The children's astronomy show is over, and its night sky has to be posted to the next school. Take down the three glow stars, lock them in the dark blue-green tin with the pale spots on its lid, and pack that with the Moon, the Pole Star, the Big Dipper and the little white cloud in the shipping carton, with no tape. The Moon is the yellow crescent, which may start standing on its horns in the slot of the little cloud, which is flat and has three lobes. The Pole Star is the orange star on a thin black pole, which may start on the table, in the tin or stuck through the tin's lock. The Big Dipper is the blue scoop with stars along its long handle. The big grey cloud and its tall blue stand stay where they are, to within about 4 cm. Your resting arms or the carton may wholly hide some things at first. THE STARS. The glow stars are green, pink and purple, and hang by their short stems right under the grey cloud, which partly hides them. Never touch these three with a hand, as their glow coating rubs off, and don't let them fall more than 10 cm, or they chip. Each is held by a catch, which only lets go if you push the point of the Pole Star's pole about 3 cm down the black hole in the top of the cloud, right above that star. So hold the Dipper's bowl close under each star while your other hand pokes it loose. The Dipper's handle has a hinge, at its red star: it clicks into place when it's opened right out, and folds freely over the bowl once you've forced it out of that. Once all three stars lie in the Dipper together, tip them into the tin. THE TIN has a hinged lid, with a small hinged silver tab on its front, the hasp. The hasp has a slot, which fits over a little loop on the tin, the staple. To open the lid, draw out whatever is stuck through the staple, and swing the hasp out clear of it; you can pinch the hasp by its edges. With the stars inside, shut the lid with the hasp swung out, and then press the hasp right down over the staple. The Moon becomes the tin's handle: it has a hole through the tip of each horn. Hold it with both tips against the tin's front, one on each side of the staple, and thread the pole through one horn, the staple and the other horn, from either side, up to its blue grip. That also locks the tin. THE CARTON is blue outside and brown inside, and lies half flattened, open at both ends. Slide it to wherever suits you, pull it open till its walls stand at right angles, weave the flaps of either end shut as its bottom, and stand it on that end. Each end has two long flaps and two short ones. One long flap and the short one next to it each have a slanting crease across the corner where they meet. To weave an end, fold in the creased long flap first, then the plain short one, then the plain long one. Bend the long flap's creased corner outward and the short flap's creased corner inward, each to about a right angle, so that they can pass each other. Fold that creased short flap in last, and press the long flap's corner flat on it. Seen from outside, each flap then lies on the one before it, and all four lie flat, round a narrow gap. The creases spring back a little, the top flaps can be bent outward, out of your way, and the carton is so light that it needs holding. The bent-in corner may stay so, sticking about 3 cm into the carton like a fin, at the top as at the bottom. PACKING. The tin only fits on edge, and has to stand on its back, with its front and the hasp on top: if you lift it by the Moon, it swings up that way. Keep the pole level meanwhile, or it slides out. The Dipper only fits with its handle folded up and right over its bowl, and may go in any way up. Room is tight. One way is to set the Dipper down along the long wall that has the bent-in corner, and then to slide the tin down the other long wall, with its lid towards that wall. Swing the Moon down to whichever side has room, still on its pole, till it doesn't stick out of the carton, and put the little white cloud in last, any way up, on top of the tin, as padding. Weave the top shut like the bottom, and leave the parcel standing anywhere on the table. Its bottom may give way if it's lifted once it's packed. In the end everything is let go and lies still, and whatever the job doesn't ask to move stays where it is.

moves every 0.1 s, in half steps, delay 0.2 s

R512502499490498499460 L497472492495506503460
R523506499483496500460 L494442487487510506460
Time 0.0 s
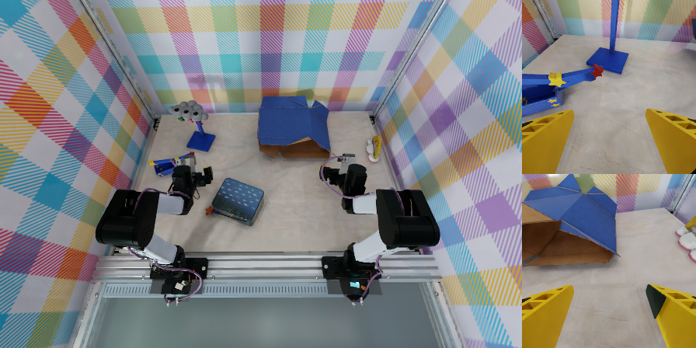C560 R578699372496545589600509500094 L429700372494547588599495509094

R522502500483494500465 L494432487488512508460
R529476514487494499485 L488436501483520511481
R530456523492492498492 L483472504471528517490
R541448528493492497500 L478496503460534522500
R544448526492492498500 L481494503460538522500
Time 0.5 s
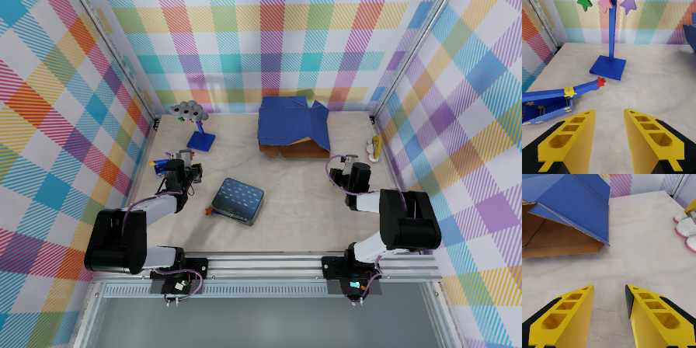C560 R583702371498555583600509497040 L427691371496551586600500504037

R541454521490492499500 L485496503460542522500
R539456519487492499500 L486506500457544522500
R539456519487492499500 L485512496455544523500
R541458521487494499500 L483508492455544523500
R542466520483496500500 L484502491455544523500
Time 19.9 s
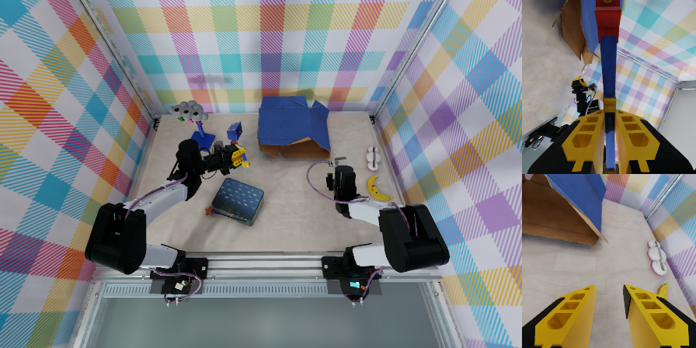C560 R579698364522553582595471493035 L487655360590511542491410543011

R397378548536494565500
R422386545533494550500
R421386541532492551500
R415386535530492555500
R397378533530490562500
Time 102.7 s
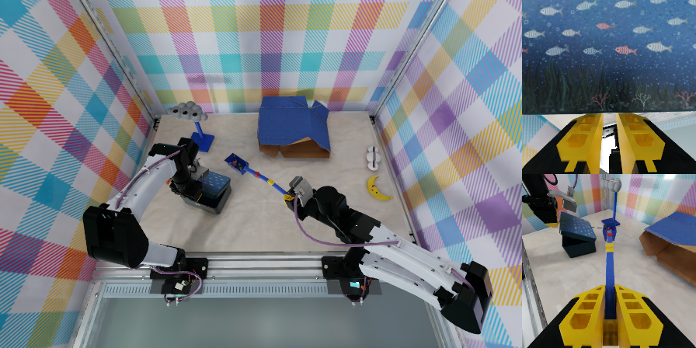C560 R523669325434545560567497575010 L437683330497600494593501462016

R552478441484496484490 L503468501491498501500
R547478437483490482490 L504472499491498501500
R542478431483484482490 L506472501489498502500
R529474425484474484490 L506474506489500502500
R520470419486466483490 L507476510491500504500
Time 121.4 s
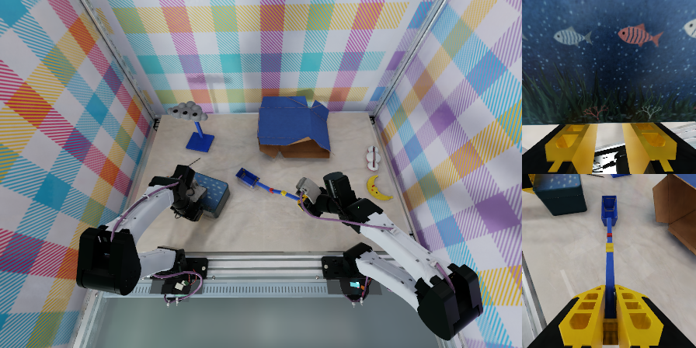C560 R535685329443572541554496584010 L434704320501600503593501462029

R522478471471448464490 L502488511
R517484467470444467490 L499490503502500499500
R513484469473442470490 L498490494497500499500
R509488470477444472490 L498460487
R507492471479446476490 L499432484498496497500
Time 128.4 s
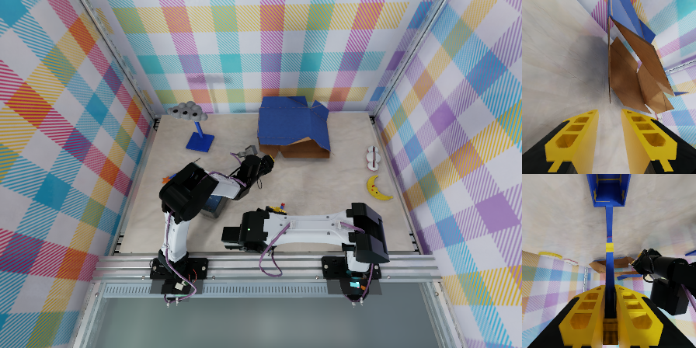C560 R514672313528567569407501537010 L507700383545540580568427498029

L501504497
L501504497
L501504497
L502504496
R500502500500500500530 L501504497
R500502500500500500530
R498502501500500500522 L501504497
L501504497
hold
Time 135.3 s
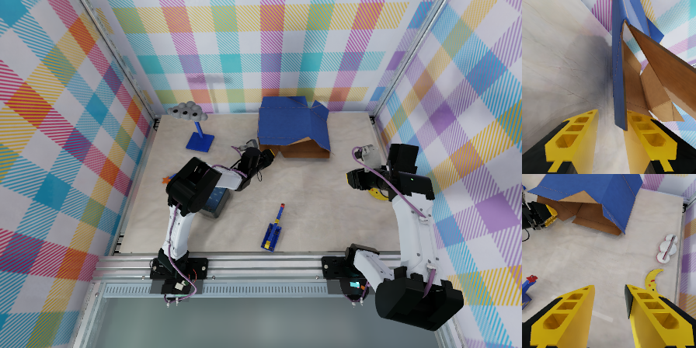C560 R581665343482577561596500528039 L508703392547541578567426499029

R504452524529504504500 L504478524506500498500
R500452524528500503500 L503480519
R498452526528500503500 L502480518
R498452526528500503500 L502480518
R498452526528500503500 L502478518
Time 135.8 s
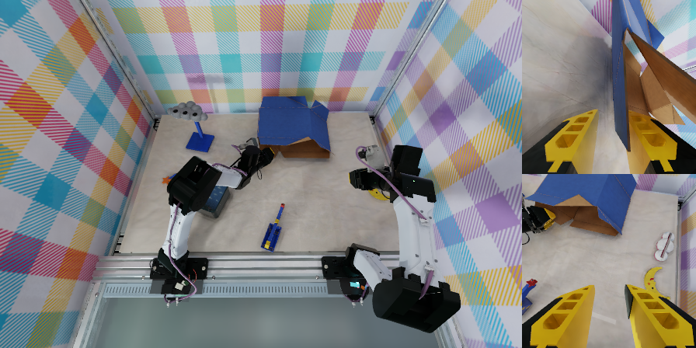C560 R583664342483576563597502525039 L508703394547541578567426499029

R498458523524500500500 L501482516
R501468519519500499500 L501488509
R501480516512500499500 L501496504
R502488511507500500500
R502494506
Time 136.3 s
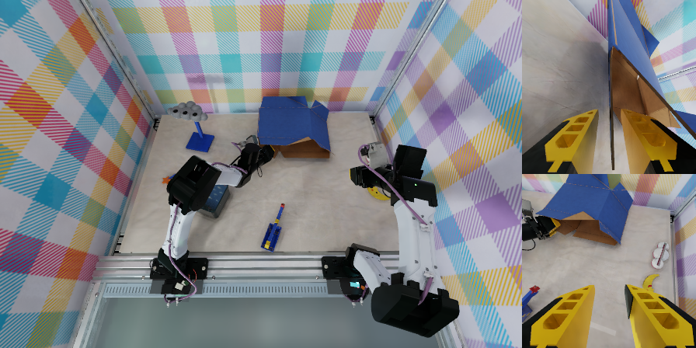C560 R582659345482569570597501525039 L508701396547539579566425497029

hold
hold
hold
hold
L500500500499500498471
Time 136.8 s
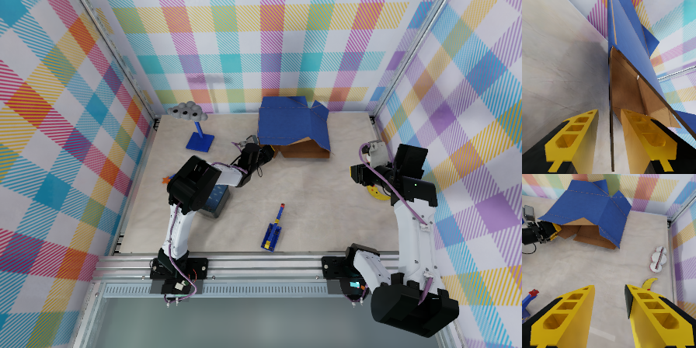C560 R582658346482567572597500525039 L508701396547539579566425497029

L500500500499500498471
L500500500499500498489
hold
hold
hold
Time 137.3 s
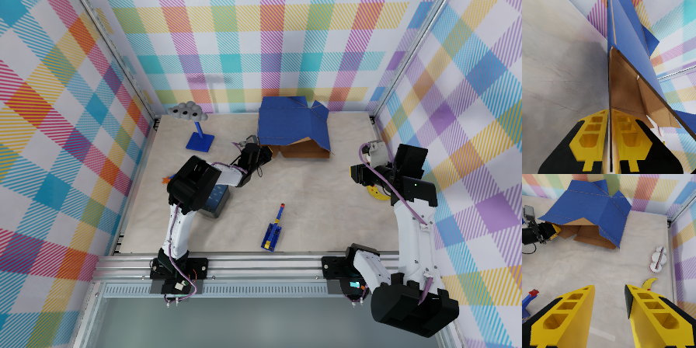C560 R582658346482567572597500525039 L508701396548539579566425497003

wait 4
R502502499499500498461 L498504482494488506498
R502502499499500498461 L494508463489476512498
R502502499499500498484 L498508446486470519498
L498506432483468526498
L498506422483472533498
L495506421483476540498
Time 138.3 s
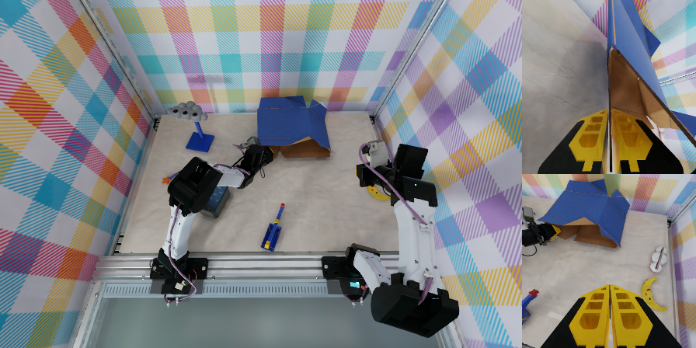C560 R582658346482567572597500525000 L509701394541541581567426504003

L494504422486480548498
L495502424488482554498
L494502422489484558498
L491502419488484561498
L489502418486484562498
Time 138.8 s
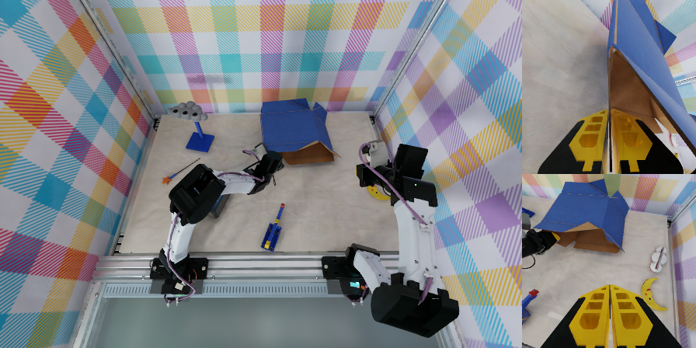C560 R582658346482567572597500525000 L515698383525550583576437515003

L487502420487484564498
L484506419487486567498
L480516420485486571498
L475530420483484574498
L471536418482486577498
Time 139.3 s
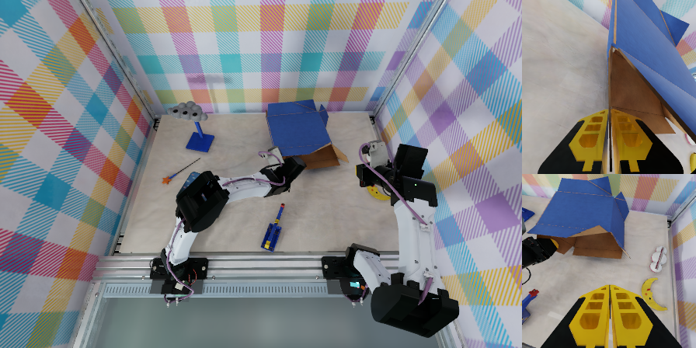C560 R582658346482567572597500525000 L523692372508556583586454522003

L464534414481486583498
L456530414479488587498
L446526430484490576498
L448522444487494564498
L452518457491498554498
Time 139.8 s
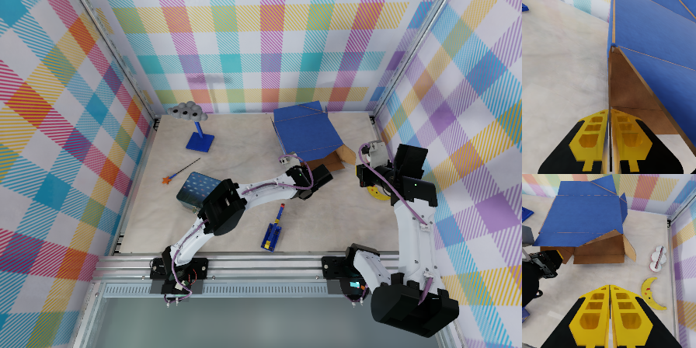C560 R582659346482568571597500524000 L532692362487561578593479532003

L469512468494500545498
L477510470495502539498
L480510470497502538498
L481510472497504536498
L482508473499504534498
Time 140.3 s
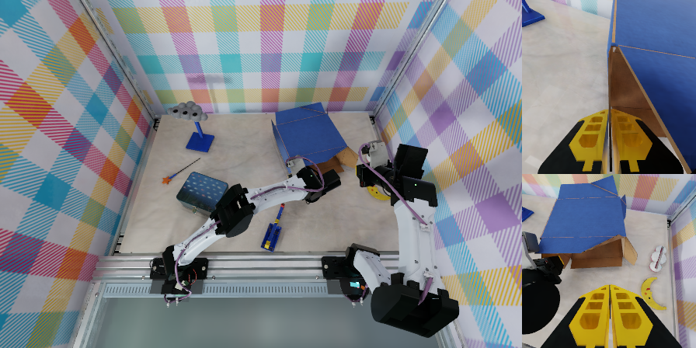C560 R582659346482568571597500524000 L532693359480562576593488535003

L483508475498504533498
L486506476500504532498
L482508476498504530498
L476508478498504530498
L472506480498504530498
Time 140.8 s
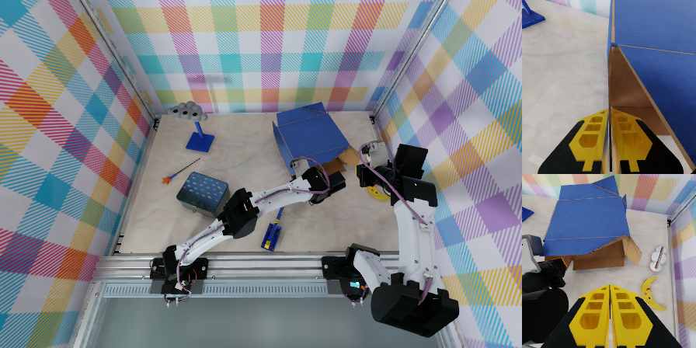C560 R582659346482568571597500524000 L535693358478562576593490535003

L472506480498504530498
L473508482498504530498
L473508482498504530498
L474508483499504527498
L476506485498504523498
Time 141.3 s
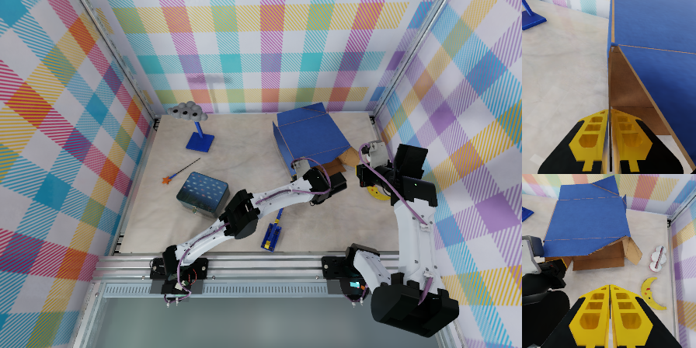C560 R582659346482568571597500524000 L535693357477561576593492535003

L479504490497502517498
L482504495497502514498
L487498499498500508498
L491498501
L494498502
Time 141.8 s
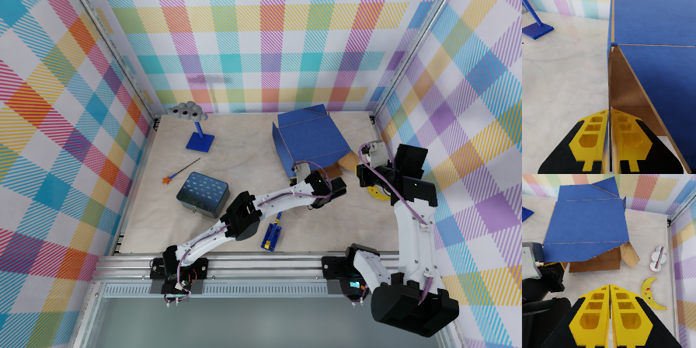C560 R582659346482568571597500524000 L532694355473559576594500534003

hold
hold
L502494503
L502494503
L504494502
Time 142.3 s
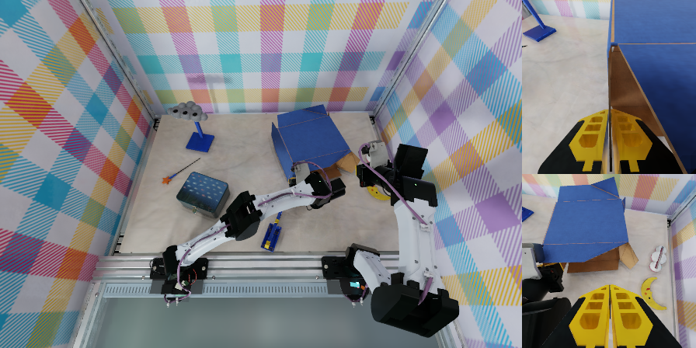C560 R582659346482568571597500524000 L531695355471559576594503533003

L503494501
L503494501
L504494502
L504494502501500497515
L503494501501500497515
L504496502502500496512
L508496504503500493500
L508496504502498492500
L509498503502498492500
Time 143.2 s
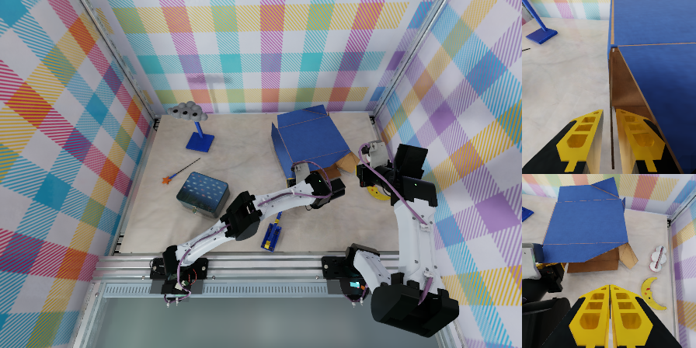C560 R582659346482568571597500524000 L531694355470559575594506532017

L509496503503498491500
L508498502503500493500
L507500503503500493500
hold
hold
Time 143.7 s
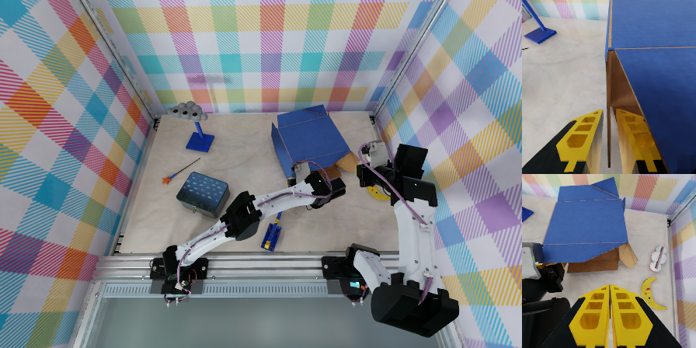C560 R582659346482568571597500524000 L531694355471559576595504532017

L500492500
L499490498
L499490498
L499488498
L499488498
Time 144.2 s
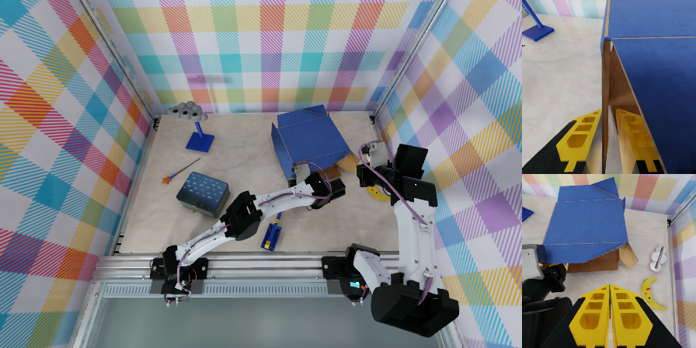C560 R582659346482568571597500524000 L532696355472559576595503532017

L500490500
L500492500
L498498501
hold
hold
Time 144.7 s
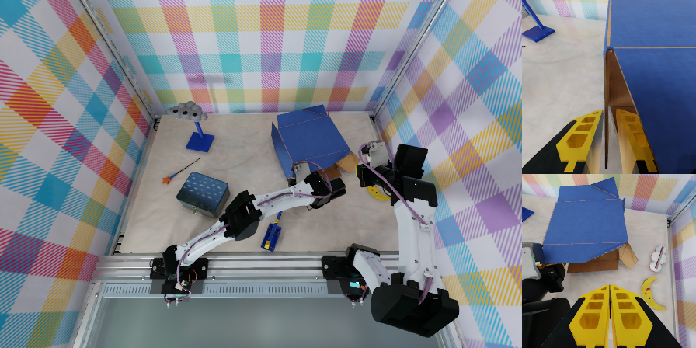C560 R582659346482568571597500524000 L532694355472559576595502532017

L510492476500506500500
L519484453501512497500
L526478434499516498500
L536474421499522496500
L535454433497530488500
L523438451492536481500
L519418468489540473500
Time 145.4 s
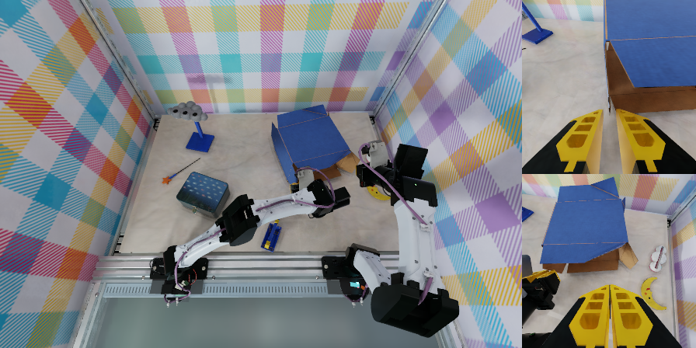C560 R582659346482568571597500524000 L534690345479559578597503524017

L524402479488544467500
L528410488488546465500
L529428497487548466500
L513446527485546464500
L501454552486544461500
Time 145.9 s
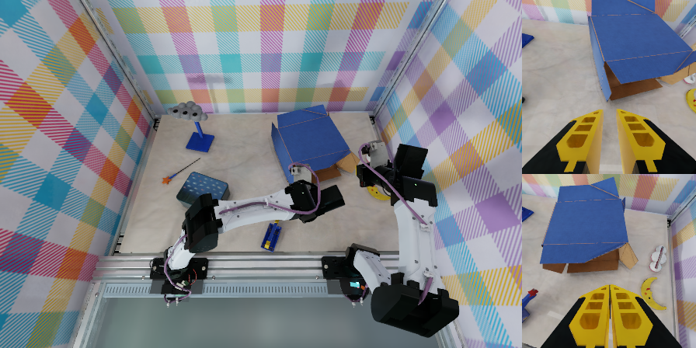C560 R582659346482568571597500524000 L533671337506564577599488502017

L494460569488538460500
L501460574489536459500
L512464562492536460500
L515468558493538461500
L509466557493538461500
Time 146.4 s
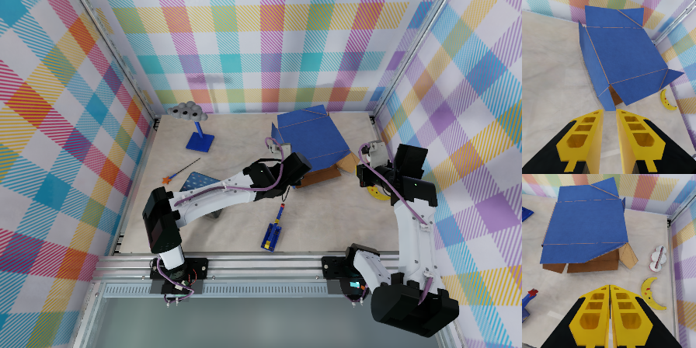C560 R582659346482568571597500524000 L523662348530567568594468490017

L509460557495536460500
L506454559497534459500
L505452557498536458500
L505452554499536460500
L507456560500538457500
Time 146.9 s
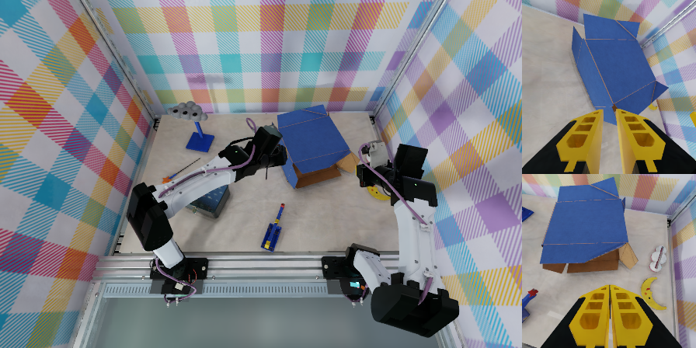C560 R582659346482568571597500524000 L517659362548565559585450485017

L510458565500540454500
L520462562504538456500
L529482572504540456500
L540498577505542458500
L539506580505540458500
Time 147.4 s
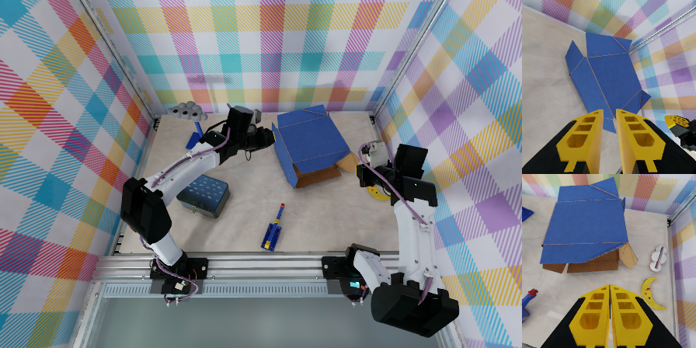C560 R582659346482568571597500524000 L509654374566556550572433481017

L532510584508538458500
L530506581508536458500
L528506585509536456500
L526498560510530464500
L522504558508530466500
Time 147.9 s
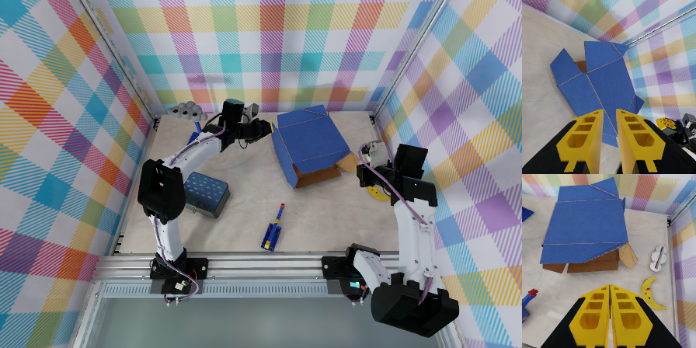C560 R582659346482568571597500524000 L510662391582543538553418477017

L520508559507530467500
L519514574507530464500
L510522561504524471500
L506526549504522473500
L510518539506522477500
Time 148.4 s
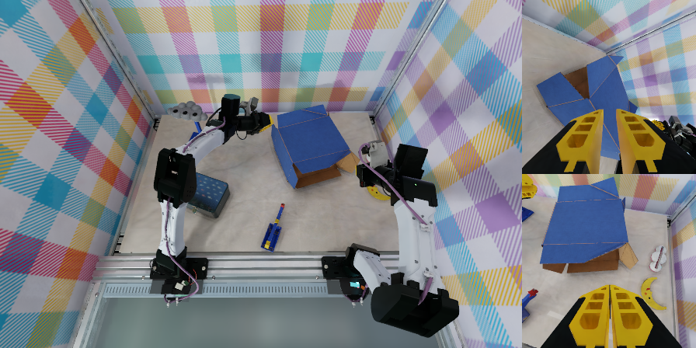C560 R582659346482568571597500524000 L511666405590530530538411475017

L511508538510522476500
L507512536510522479500
L503520529508520483500
L502522525507518486500
L502522518506516487500
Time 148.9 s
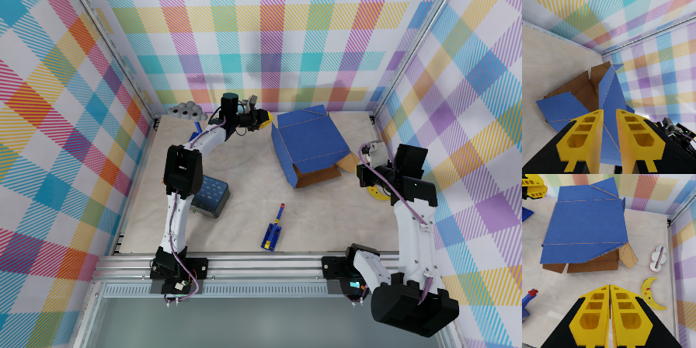C560 R582659346482568571597500524000 L511668412594522526529408475017

L504522517507516488500
L502522518507516488500
L501524519508516487500
L500526514507514488500
L500526507506514491500
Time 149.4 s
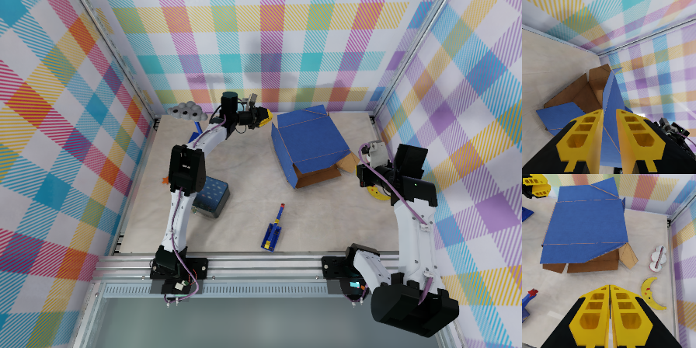C560 R582659346482568571597500524000 L511669415595518524524406475017

L501522504507512493500
L502518503510512493500
L502518503510512493500
L501518502510512493500
L501520502507510496500
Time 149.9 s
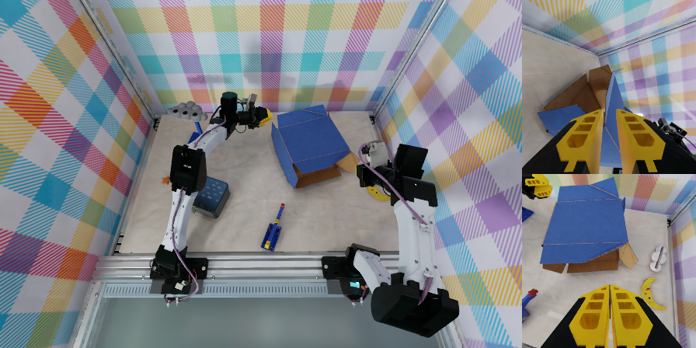C560 R582659346482568571597500524000 L511670416596517523523406475017

L498516501505508497500
L500504500503506498500
L501494497504504499500
L501492497
L502496499
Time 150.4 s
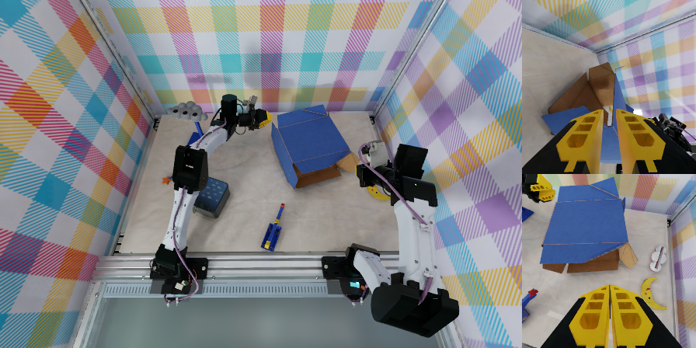C560 R582659346482568571597500524000 L511673417597514519519406472017

hold
hold
hold
hold
hold
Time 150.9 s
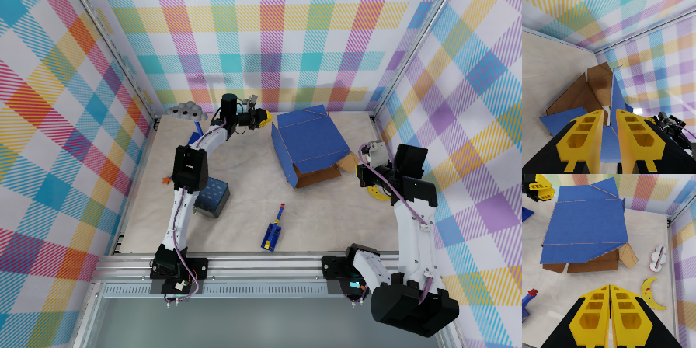C560 R582659346482568571597500524000 L511672416597514518519406470017

L515498504499500496500
L526496507500500493500
L533498509499500491500
L526508507497500492500
L529516504497500495500
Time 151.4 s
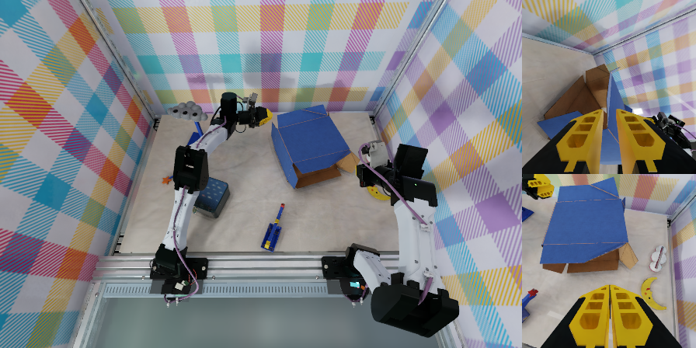C560 R582659346482568571597500524000 L512669418598511519517407468017

L530516502
L531512503499500496500
L529512504
L528514505499500496500
L528516505
